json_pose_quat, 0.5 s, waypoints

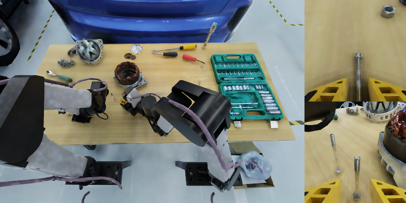R 314 138 34, 55 81 -21, 82 -57 0, 30. L 235 365 12, 0 81 -58, 100 -1 -2, 22. Camera 59 5 557, 41 0 -91, 1 -100 0
{"right": {"position": [0.314, 0.138, 0.034], "rotation": [0.294, -0.690, -0.361, -0.555], "gripper": 0.030}, "left": {"position": [0.235, 0.365, 0.012], "rotation": [0.328, -0.634, -0.624, -0.319], "gripper": 0.022}}

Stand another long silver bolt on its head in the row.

{"right": {"rotation": [0.293, -0.689, -0.361, -0.555], "gripper": 0.032}, "left": {"position": [0.230, 0.364, 0.006], "rotation": [0.328, -0.643, -0.623, -0.302], "gripper": 0.005}}
